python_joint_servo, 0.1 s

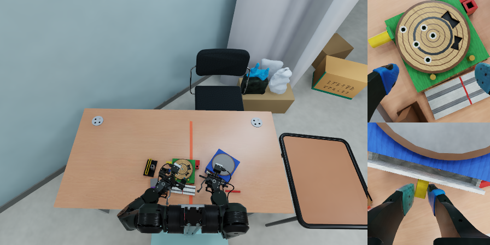R joints -3 4 -16 98 2 -38 -71, 248 -139 80, 33 -13 -93, -37 -93 0, 14. L joints -6 -38 45 102 -33 15 38, 272 78 100, 55 -32 -77, -49 -87 0, 88. Camera -84 30 1320, 51 1 -86, 1 -100 0
right.servo_j([-0.056, 0.074, -0.274, 1.715, 0.040, -0.660, -1.236])
right.gripper.move(0.014)
left.servo_j([-0.102, -0.660, 0.792, 1.777, -0.575, 0.253, 0.660])
left.gripper.move(0.088)

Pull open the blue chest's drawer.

right.servo_j([-0.169, 0.013, -0.318, 1.798, -0.058, -0.690, -1.236])
right.gripper.move(0.000)
